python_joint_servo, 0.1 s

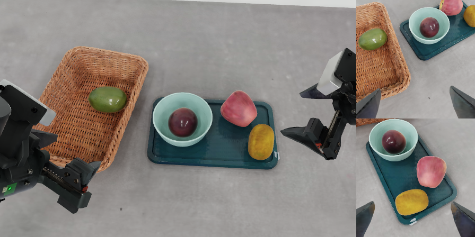R joints -1 91 72 -45 -39 -52, 374 -207 163, 33 59 -74, 87 -49 -1, 85. L joints -36 62 58 -43 -4 -5, 261 134 211, 58 -32 -75, -49 -87 -1, 74. Camera 72 -20 608, 54 2 -84, 4 -100 0
right.servo_j([-0.019, 1.581, 1.254, -0.777, -0.687, -0.908])
right.gripper.move(0.085)
left.servo_j([-0.636, 1.087, 1.005, -0.750, -0.062, -0.083])
left.gripper.move(0.074)

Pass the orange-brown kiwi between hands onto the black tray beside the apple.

right.servo_j([-0.017, 1.581, 1.277, -0.821, -0.669, -0.920])
left.gripper.move(0.075)
